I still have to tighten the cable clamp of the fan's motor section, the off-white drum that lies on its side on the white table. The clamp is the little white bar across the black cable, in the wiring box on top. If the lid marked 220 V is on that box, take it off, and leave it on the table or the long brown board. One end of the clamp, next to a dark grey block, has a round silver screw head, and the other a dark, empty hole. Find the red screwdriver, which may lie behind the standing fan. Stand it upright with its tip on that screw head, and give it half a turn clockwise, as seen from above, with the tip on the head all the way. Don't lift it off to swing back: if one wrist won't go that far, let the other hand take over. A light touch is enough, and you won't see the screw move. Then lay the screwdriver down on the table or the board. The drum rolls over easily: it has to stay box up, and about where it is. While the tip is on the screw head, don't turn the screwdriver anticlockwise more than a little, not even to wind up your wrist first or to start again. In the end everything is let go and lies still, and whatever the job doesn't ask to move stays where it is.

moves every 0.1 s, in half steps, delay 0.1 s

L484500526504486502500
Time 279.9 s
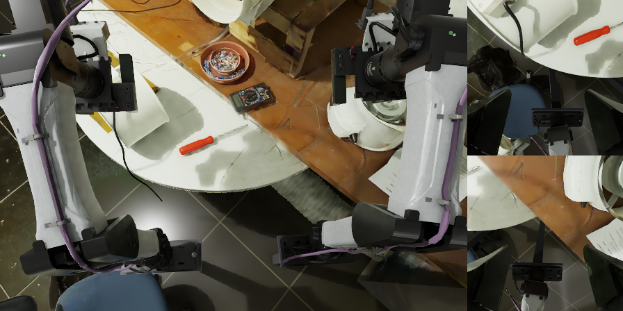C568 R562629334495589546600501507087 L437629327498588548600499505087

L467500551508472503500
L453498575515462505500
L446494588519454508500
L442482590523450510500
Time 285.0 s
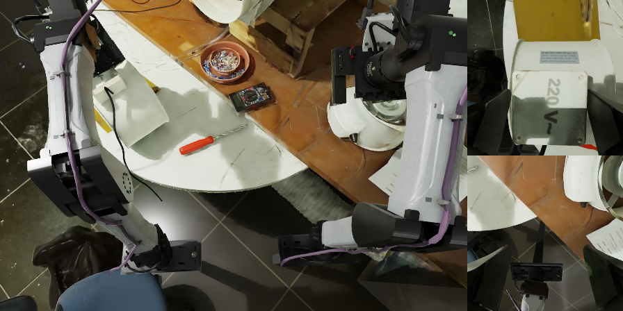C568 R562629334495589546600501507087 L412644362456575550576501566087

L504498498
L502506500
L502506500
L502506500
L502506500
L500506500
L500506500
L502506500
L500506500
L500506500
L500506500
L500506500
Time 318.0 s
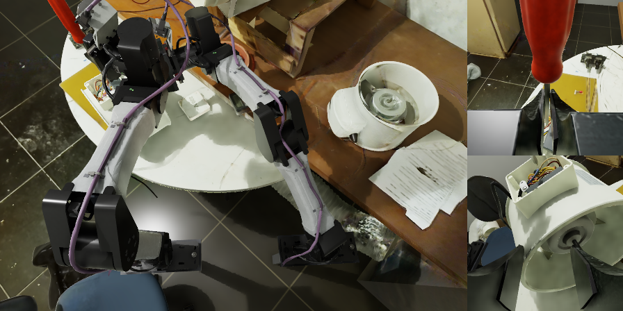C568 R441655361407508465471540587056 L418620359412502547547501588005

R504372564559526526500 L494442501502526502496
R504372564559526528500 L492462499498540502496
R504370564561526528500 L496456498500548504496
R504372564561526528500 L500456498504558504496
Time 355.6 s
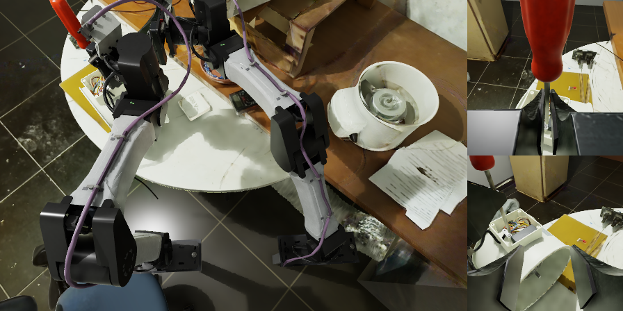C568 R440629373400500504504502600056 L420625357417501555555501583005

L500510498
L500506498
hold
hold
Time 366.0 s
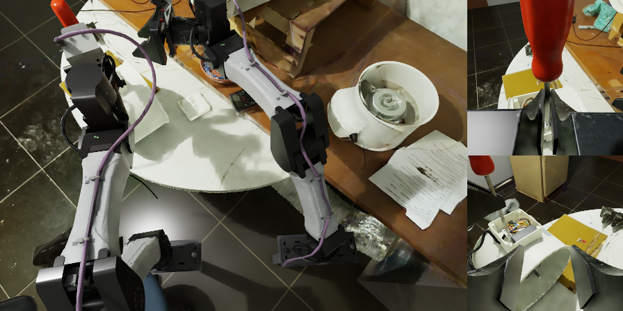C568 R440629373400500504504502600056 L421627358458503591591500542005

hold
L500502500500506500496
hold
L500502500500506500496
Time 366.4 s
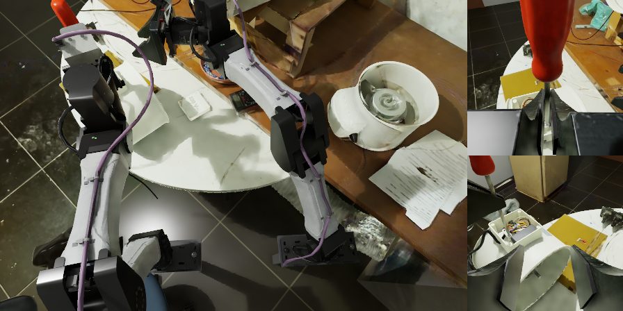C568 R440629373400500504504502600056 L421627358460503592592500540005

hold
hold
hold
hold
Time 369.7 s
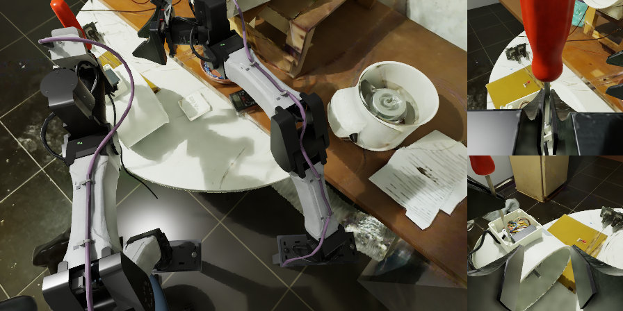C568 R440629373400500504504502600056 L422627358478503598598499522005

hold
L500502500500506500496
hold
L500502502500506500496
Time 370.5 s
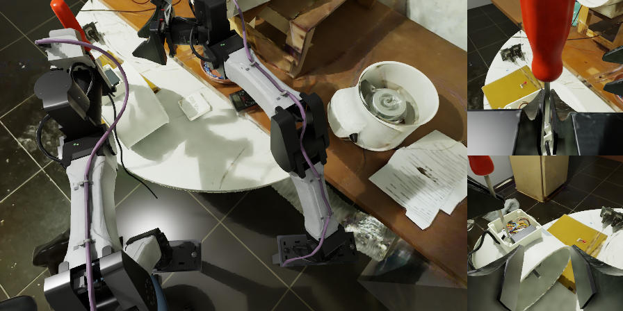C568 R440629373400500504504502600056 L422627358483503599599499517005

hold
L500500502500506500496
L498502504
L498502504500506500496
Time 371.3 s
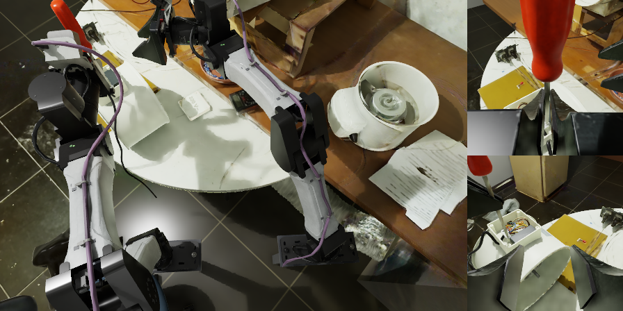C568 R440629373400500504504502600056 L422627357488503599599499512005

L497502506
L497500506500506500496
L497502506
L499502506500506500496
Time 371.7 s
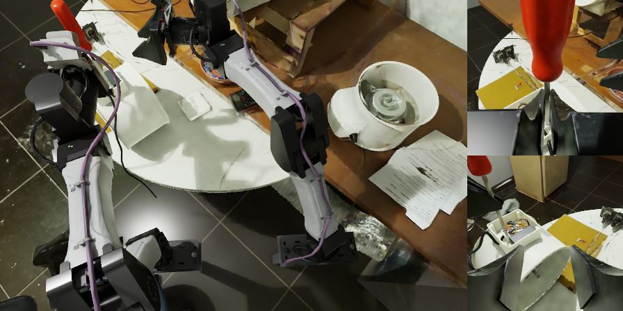C568 R440629373400500504504502600056 L422627357491502600600499509005

L499502506
L497500506498506500496
L497502506498506500496
L497502508498506500496
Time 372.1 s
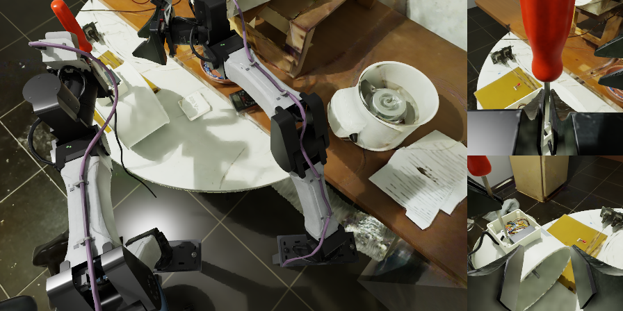C568 R440629373400500504504502600056 L422627357494502600600499506005

L497502508498506500496
L497500508
L497502506498506500496
L497502506
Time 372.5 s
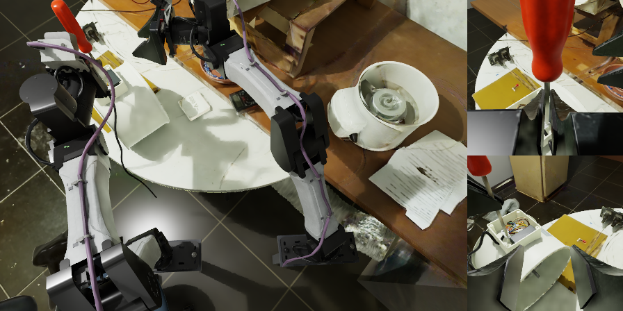C568 R440629373400500504504502600056 L422627357496502600600499504005

L499502506498506500496
hold
L502502502500506498496
L502502500500506498496
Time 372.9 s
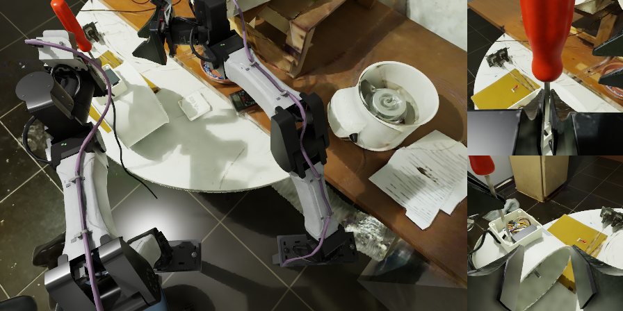C568 R440629373400500504504502600056 L422626358499502600600500501005

L502502500500506498496
L502502500500506498496
L500502502500506498496
L500502502498506498496
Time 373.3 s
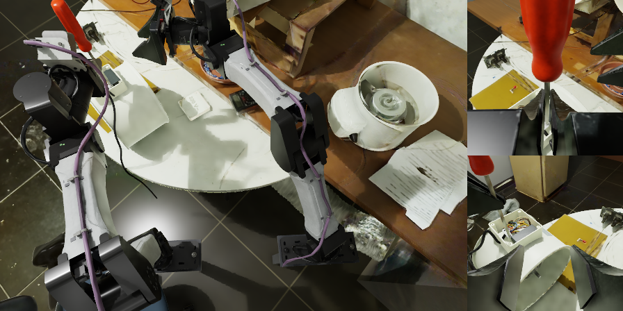C568 R440629373400500504504502600056 L422626358501502600600500499005

L500502502498506498496
hold
hold
hold
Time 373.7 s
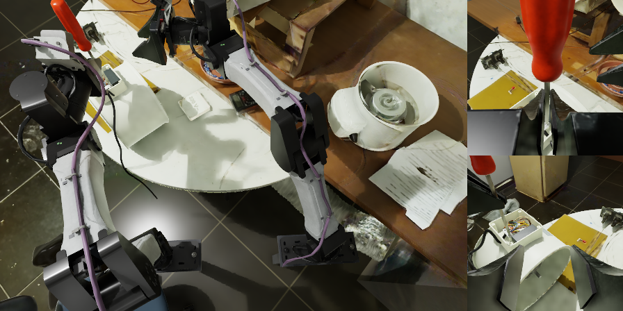C568 R440629373400500504504502600056 L422626358504502600600500496005

hold
hold
hold
hold
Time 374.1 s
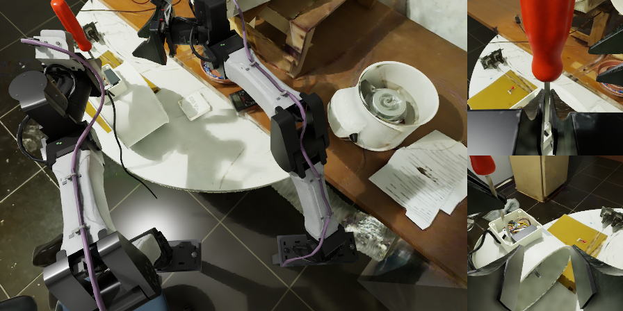C568 R440629373400500504504502600056 L422627358504503600600499496005

L502502500500504500496
L500502498
L502500500500506500496
hold
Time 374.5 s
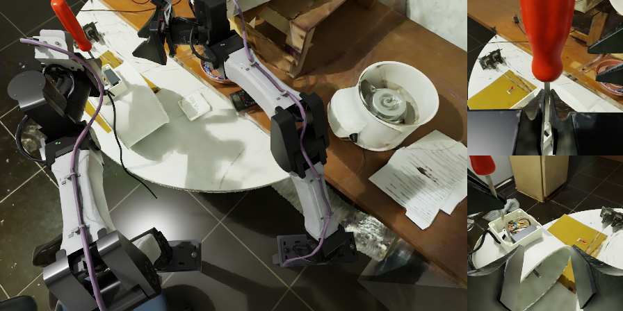C568 R440629373400500504504502600056 L422627358506503600600499494005

L500500500500506500496
hold
L502500500500506500496
hold
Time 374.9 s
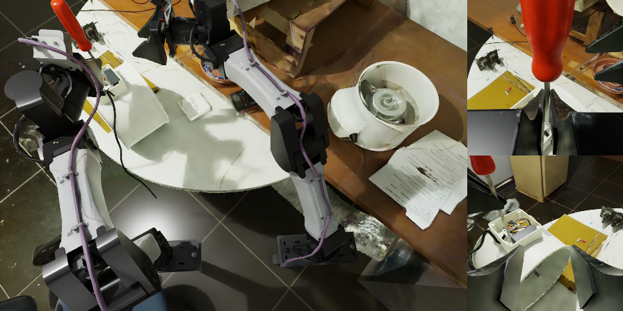C568 R440629373400500504504502600056 L422627358508503600600499492005

L500500500500506500496
hold
L502500500500506500496
hold
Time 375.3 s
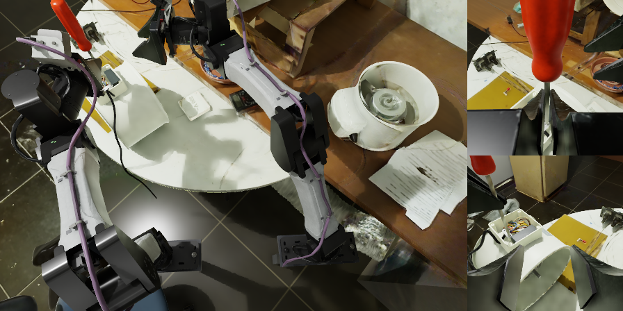C568 R440629373400500504504502600056 L422627358511503599599499489005

L502500500502506500496
L500500500502506500496
L500500500502506500496
L500500500500506500496
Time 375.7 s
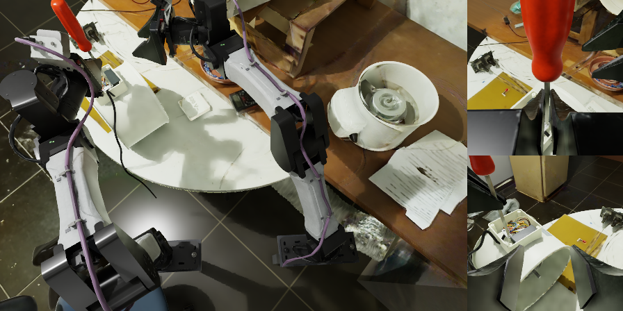C568 R440629373400500504504502600056 L423627358514503599599499486005

hold
L500500500500506500496
hold
L500500500500506500496
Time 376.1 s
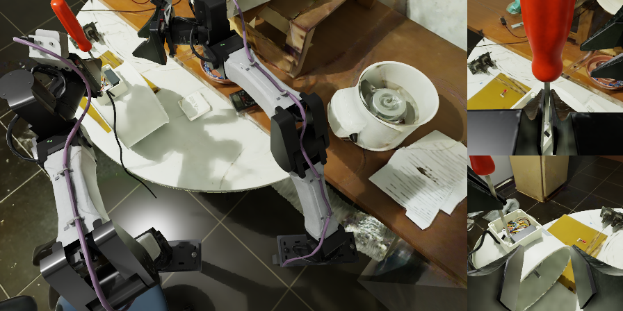C568 R440629373400500504504502600056 L423627358516503599599498484005

hold
L500500500502506502496
hold
L500500500502506502496
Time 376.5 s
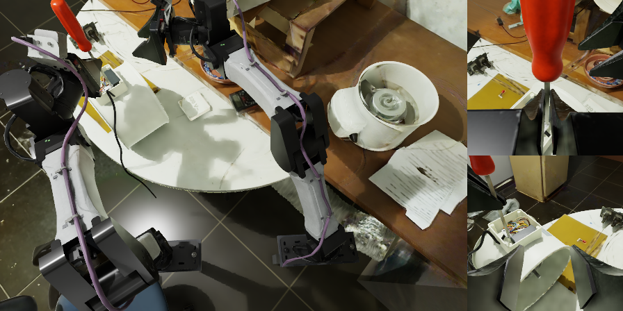C568 R440629373400500504504502600056 L423627358519503598598498481005

hold
L500500502500506500496
hold
L500500502500506500496
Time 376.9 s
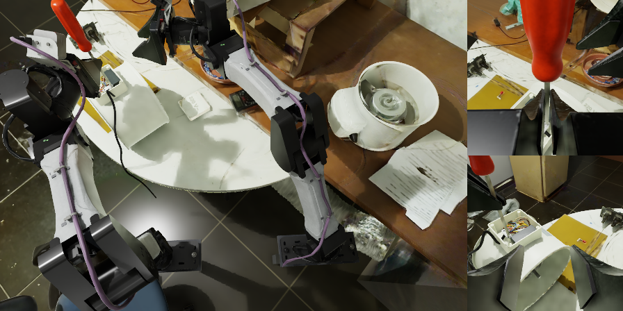C568 R440629373400500504504502600056 L423627358521503598598498479005

hold
L502500500500506500496
L502500500500506500496
L502500500502506502496
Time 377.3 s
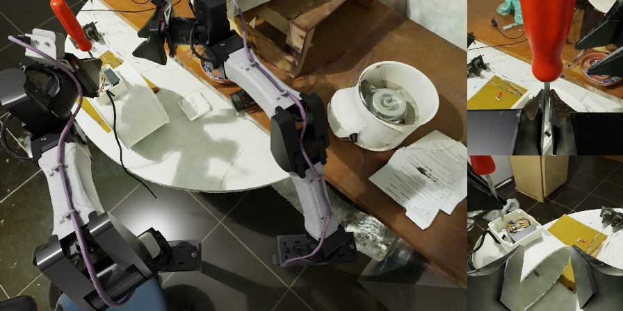C568 R440629373400500504504502600056 L423627358524503597597498476005

L502500500502506502496
L502500500502506502496
L500500500500506502496
L500500500500506500496
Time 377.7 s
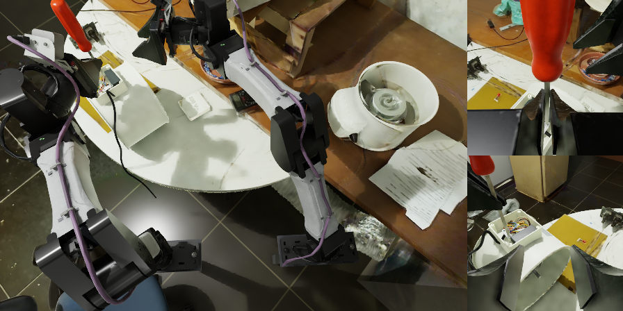C568 R440629373400500504504502600056 L423627358526502596596498474005

hold
L500500500500506500496
hold
L500500500500506500496
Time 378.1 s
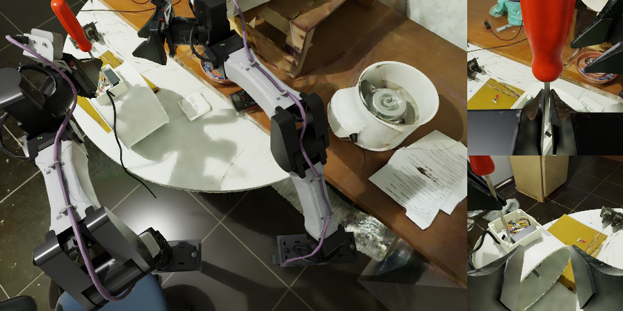C568 R440629373400500504504502600056 L423627358529502596596498471005

hold
L500500500500506500496
hold
L500500500500506500496
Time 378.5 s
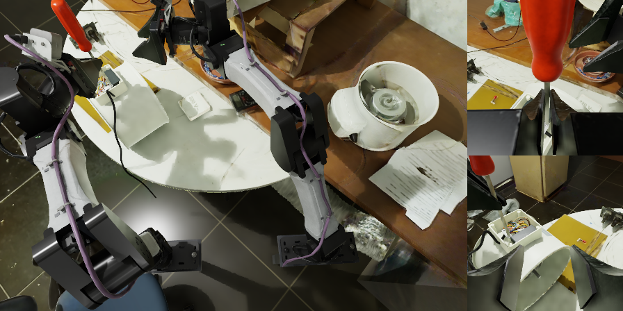C568 R440629373400500504504502600056 L423627358532502595595498468005

hold
L500500500500506500496
hold
L500500500500506500496
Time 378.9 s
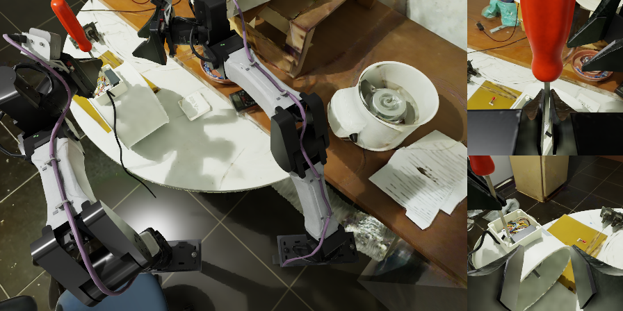C568 R440629373400500504504502600056 L423627358534502594594498466005

hold
L500500500500506502496
hold
hold
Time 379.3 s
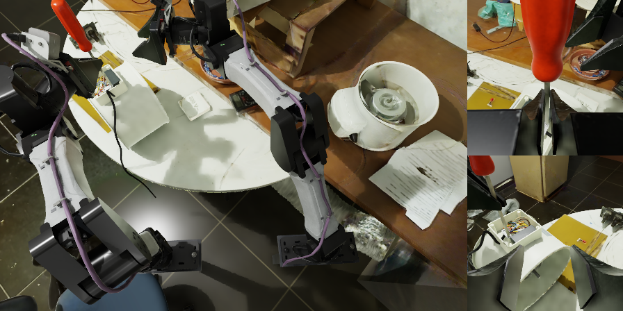C568 R440629373400500504504502600056 L423627358537502593593498463005

hold
hold
hold
R498502496500498500500
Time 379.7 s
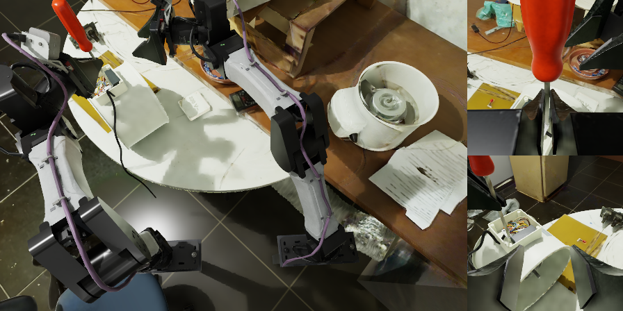C568 R440629373400500504504502600056 L424627358537502593593499463005

R493504493500496500500 L498500500500502498496
R491504489500494500500
R487506485500494500500 L498500500500504498496
R484508481500492500500 L498500500500504500496
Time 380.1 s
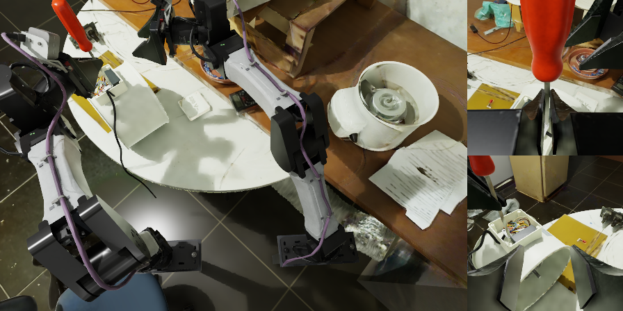C568 R440629372400500504504502600056 L424627358539502592592499461005

R482510480500490500500 L498498500500506500496
R480512480500490500500
R482512480500490500500 L500498498500504500496
R480514480500490500500 L500498498500504500496
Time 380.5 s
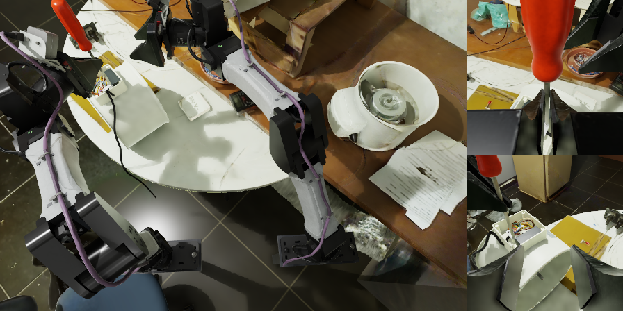C568 R438629370400500502502502600056 L423627358541502591591498459005

R480516482500490500500 L500498498500506500496
R480518482500490500500
R480520482500490500500 L500498500500506500496
R480522484500490500500
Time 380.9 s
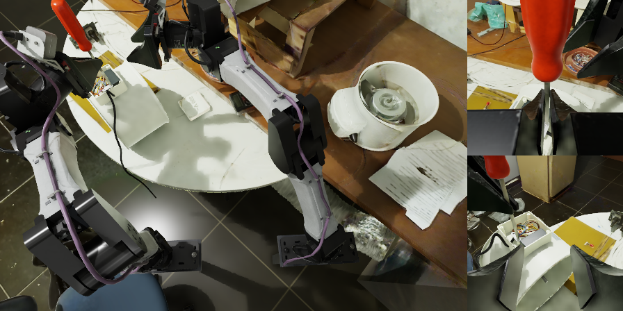C568 R437629368400500499499502600056 L423627358544502590590498457005

R478524484500488498500 L500498500500506500496
R478526484498488498500
R478526484498488498500 L502498500500506500496
R478526484498490498500
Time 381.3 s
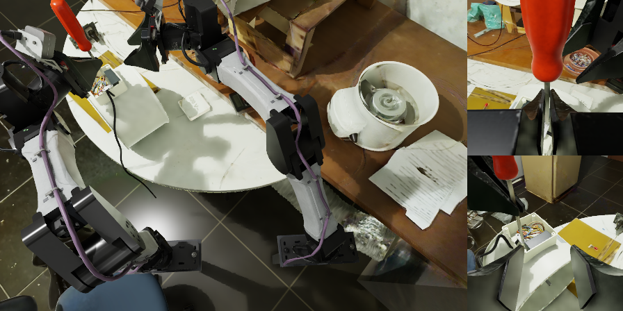C568 R435630366400500496496502600056 L423627358546502589589498454005

R478522482500490500500 L502498498502506500496
R478520482500490500500 L502498498502506500496
R478522484500490500500 L502498500502506502496
R479524486500490500500 L500498500500506502496
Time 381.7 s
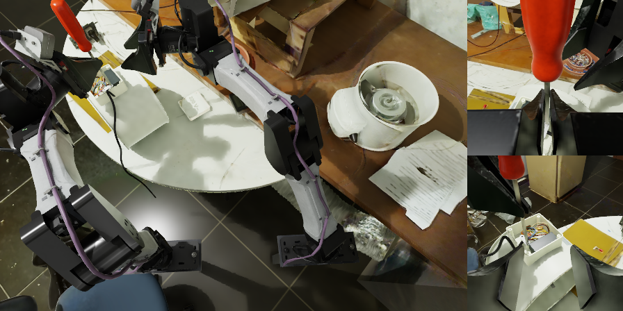C568 R433630364400500493493502600056 L424627358548502588588498452005

R479526486500490500500 L500498500500506502496
R479524486500488500500 L502498500500506500496
R478522484500488500500
R478518484500488500500 L502498500502506502496
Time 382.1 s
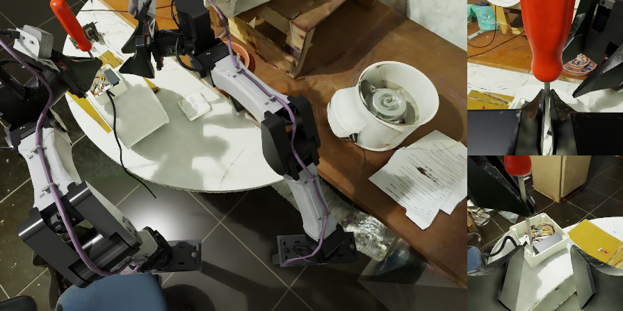C568 R431632362400500490490503599056 L424627358550502587587498450005

R478518484500490500500 L502498500502506502496
R478516484500490500500 L500498500502508502496
R480518484500490500500 L500498500502506502496
R478520484500490500500 L500498500502506502496
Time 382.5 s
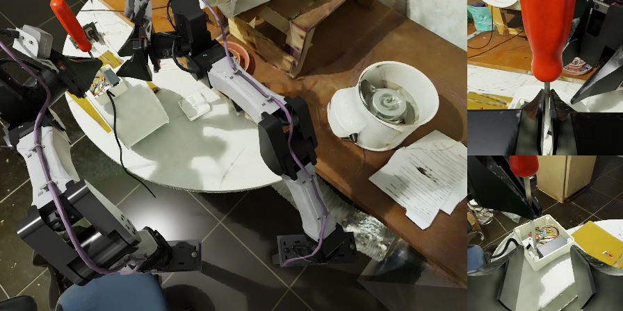C568 R430633360401500487487502599056 L424627358553502585585497447005

R478520484500490500500 L500498500502506502496
R478520484500490500500
R479518486500490500500 L500498500500506500496
R479518486500490500500
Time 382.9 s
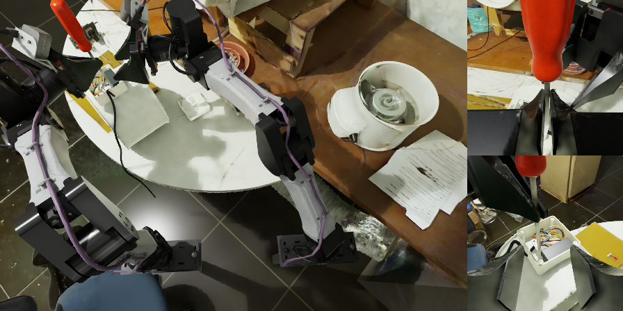C568 R428634358401501485485503599056 L424626357555502583583498445005

R481518488500492500500 L500498502500506500496
R481520486500492500500
R479520488500492500500 L502498500500506500496
R479520488500492500500
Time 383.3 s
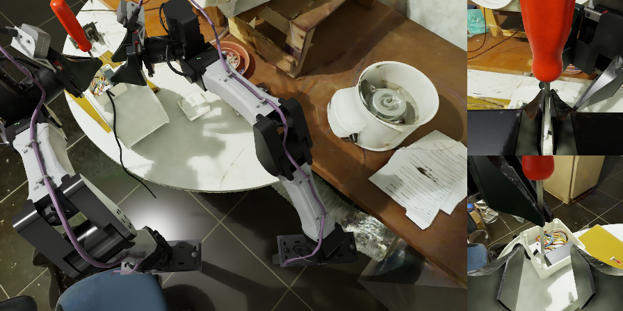C568 R426634357401500483483502599056 L424626358557502582582498443005

R479520490500494500500 L500498500500506500496
R479520490
R479518492 L500498500500506500496
R477518494
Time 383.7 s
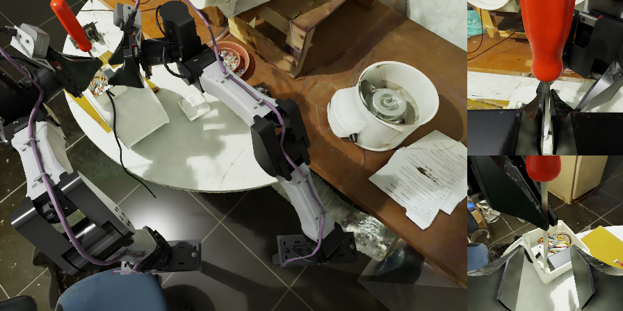C568 R425634356402500482482502598056 L424626358560502580580498440005

R478518496 L500498500500504500496
R478516496 L500498500500504500496
R480518498 L500498500500506500496
R478518498
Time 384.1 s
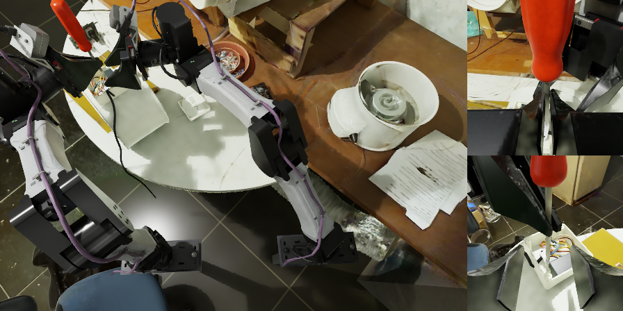C568 R423634354402500480480501598056 L424626358562501579579498438005

R478520498 L500498500500506500496
R478522500
R478524500496502496500 L500498500500506500496
R478524502496504496500
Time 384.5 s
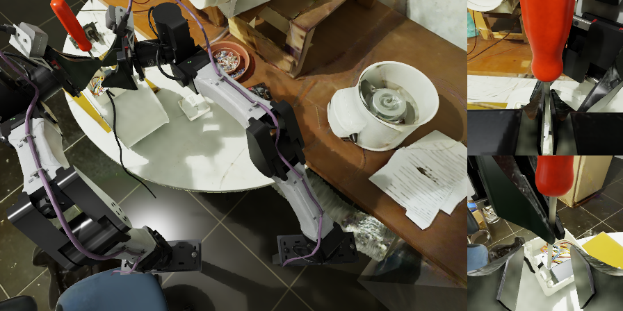C568 R421634354402499479479500598056 L424626358564501577577498436005

R478524502496504496500 L500498498500504500496
R478526504496504496500 L500498498500504500496
R476526504496504496500 L500498500500506500496
R480528506495504494500
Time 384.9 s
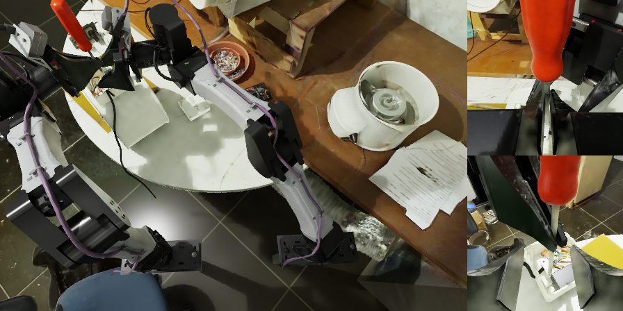C568 R419633353402499480480499598056 L424626357566501575575498434005

R484528506495504494500
R488528505493504495500
R490530505493504495500
R490530505493502495500
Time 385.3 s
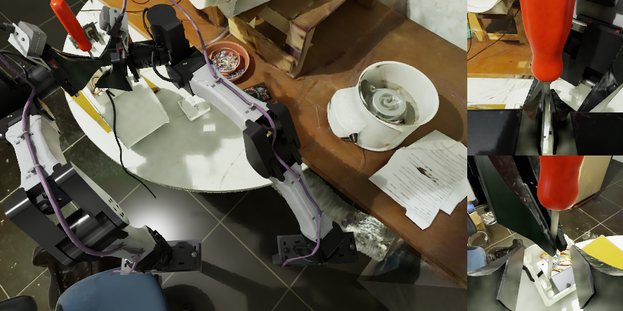C568 R419633353402498480480499598056 L424626357567501574574498433005

R490530505493502495500
R490528505493502495500
R492522503495502494500
R496508500
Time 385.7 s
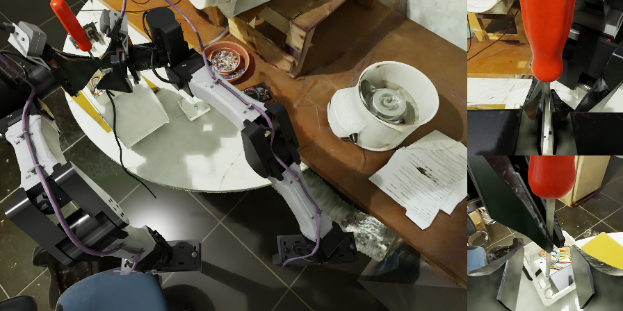C568 R417638354402500482482502598056 L424626357567501574574498433005

R500494500
R502490500
R502492500
R502496500
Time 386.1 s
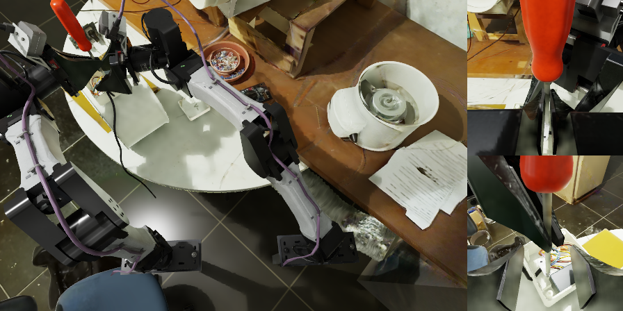C568 R417637354402501482482503598056 L424626357567501574574497433005

hold
hold
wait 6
R502498500500500500460 L500500500
R500498500500500500460 L500502500
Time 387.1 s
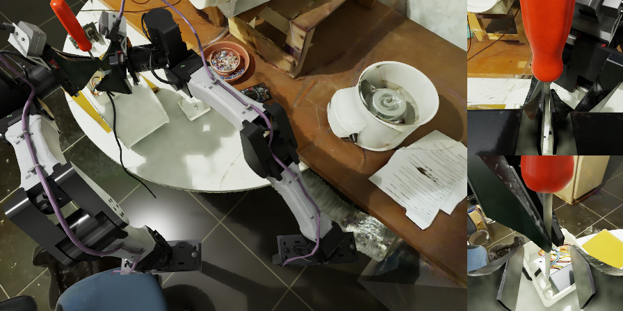C568 R417637354402501482482502598040 L424626357567501574574497433005

R500498500500500500460
R500498500500500500483
R500496500500500502494
hold
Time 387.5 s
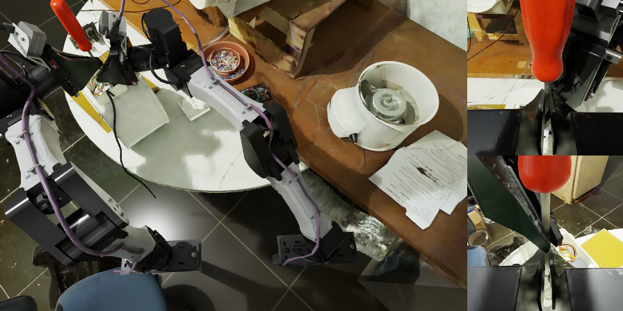C568 R417637354402501482482502598005 L424626357567501574574497433005

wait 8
R500500500 L500502500500498500540
R500502500 L500502500500498500540
L500502500500498500535
L508504497498502498507
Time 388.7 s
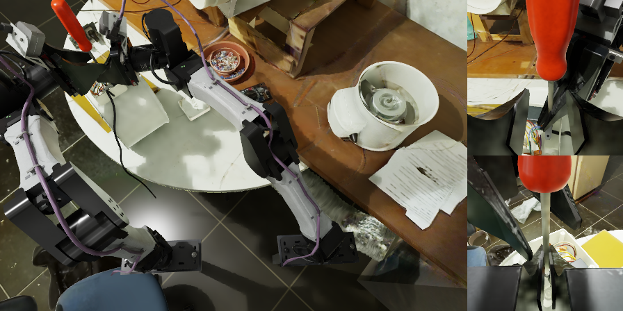C568 R417637354402500482482502598005 L423626358566501575575500434046

L508506497
L508506495
L496506484496500496500
L485506473496496496500
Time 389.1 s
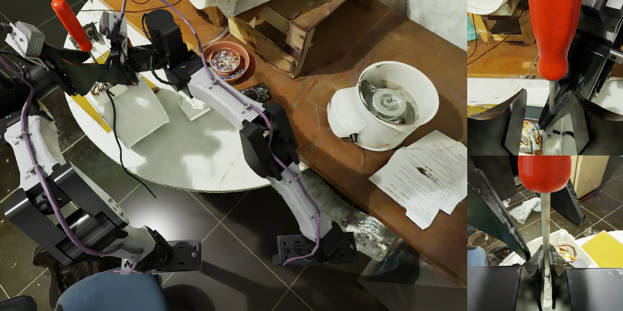C568 R417637354402500482482502598005 L423626358566501576576500434049

L478506464496494496500
L472502457498490498500
L470488457502486504500
L467480455507484505500
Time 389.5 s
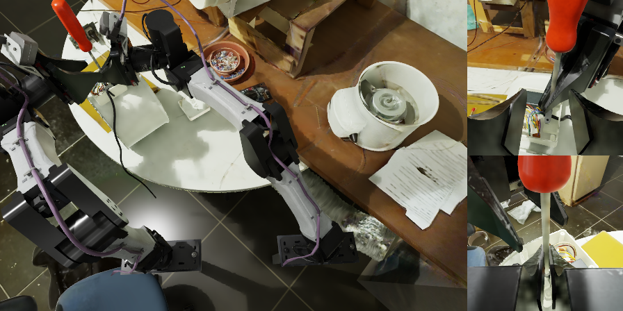C568 R417637354402500482482502598005 L418630353561502579579494439049

L466478457507480507500
L462482458507478507500
L458480462507474507500
L456480462507472507500
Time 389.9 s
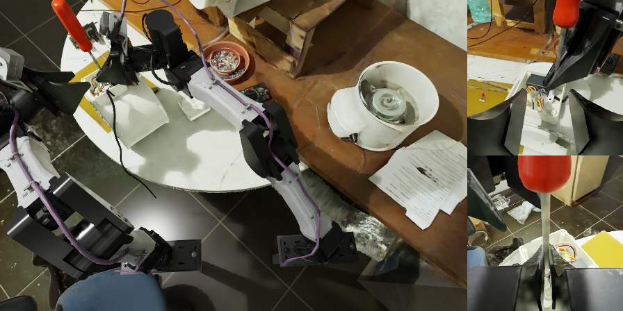C568 R417637354402500482482502598005 L412630346553502585584494447049

L452478464507470507500
L449478467507466509500
L449478467507466509500
L447478467505464510500
